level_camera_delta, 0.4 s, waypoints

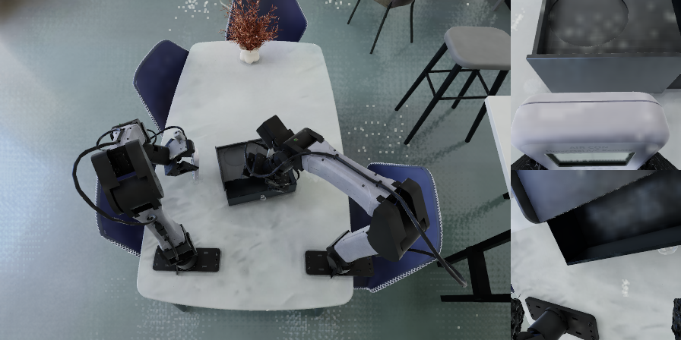R -5 722 380, -47 88 6, 86 47 -17, 91. L -212 769 478, 73 65 20, 23 4 -97, 50. Camera 871, -1 87 50, 100 1 0

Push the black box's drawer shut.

R538516492535488468501 L506492489497502496489
